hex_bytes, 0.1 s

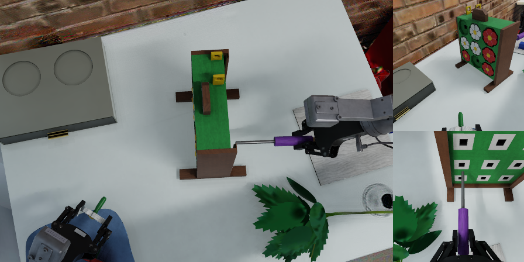R 191 862 246, -62 79 -2, -4 -1 100, 17. L -183 867 109, 38 52 76, 86 11 -51, 48. Camera 980, 0 96 29, 100 0 0

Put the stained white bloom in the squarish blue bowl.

8177F97FF800800800FFF7B27FE7B77F37E17D6851
